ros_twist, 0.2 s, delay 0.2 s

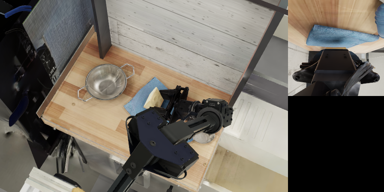R 323 4 38, -1 87 -49, -100 -2 -1, 35. Camera 3 -117 853, 36 18 -92, 45 -90 0

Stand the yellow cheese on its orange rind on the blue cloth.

twist: {linear: {x: 0.001, y: 0.002, z: 0.002}, angular: {x: 0.00, y: 0.03, z: 0.00}}
gripper: {position: 0.053}
